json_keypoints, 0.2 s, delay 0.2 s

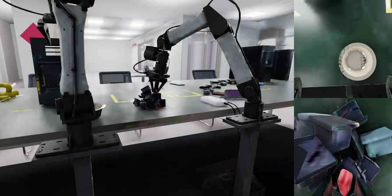R 350 -47 91, 10 18 -98, 33 -93 -14, 28. L 280 355 311, 46 -1 -89, 0 -100 1, 98. Camera -446 277 237, 92 -32 -22, -33 -94 0
{"right": {"points": [337.5, -68.4, 208.4, 341.8, -24.4, 94.3, 357.4, -69.0, 87.7]}, "left": {"points": [224.9, 356.0, 417.9, 279.9, 295.5, 312.1, 279.7, 413.7, 310.4]}}

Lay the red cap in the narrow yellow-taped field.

{"right": {"points": [337.2, -68.8, 204.3, 346.3, -37.6, 88.4, 352.9, -56.3, 85.6]}}
